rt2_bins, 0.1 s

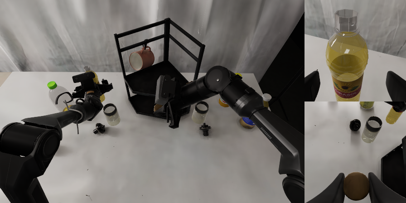R 332 9 260, 13 68 -73, 99 -5 14, 30. L 531 306 161, 88 30 -37, 33 -94 2, 86. Camera 2 1 717, 62 5 -79, 5 -100 -3

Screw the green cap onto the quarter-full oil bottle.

0 128 128 129 129 131 128 184 130 129 126 130 128 128 34
